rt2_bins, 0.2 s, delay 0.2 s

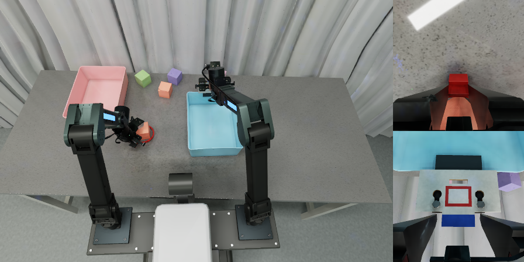R 591 -138 194, 80 2 -59, -3 100 0, 67. L 363 245 28, 11 -8 -99, 53 85 0, 28. Camera -120 -28 993, 49 -3 -87, -3 -100 1

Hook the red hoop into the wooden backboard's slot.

0 107 150 141 124 137 177 122 128 127 150 127 125 128 255
